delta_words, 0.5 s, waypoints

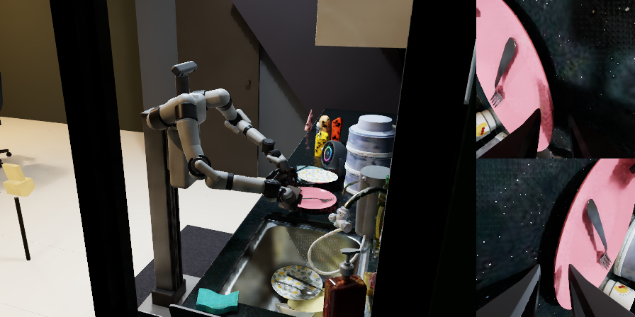R 252 805 1611, 45 71 55, 45 -71 55, 27. L 258 805 1789, 38 75 -54, -43 66 61, 28. Base. Camera 827, 0 34 94, 100 0 0

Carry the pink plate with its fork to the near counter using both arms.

R right 2 up 4 away 1 tipaway 1 tipright 1 close 27 L right 1 up 3 near 2 cw 1 tipright 1 close 28 B500500500
